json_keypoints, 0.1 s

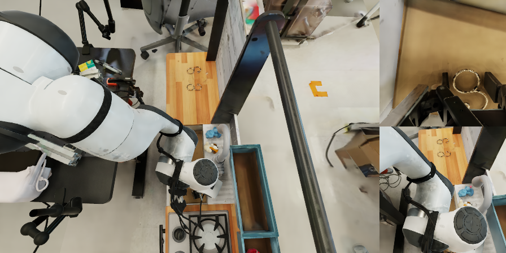R 593 -183 29, -11 -4 -99, -34 94 0, 51. Camera 592 -215 849, -3 33 -94, 100 8 0
{"arm": {"points": [605.8, -178.0, 148.3, 605.1, -215.7, 29.1, 580.9, -149.3, 29.1]}}

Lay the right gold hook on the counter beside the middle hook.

{"arm": {"points": [602.2, -178.3, 145.1, 596.4, -196.7, 25.7, 586.3, -168.3, 25.6]}}
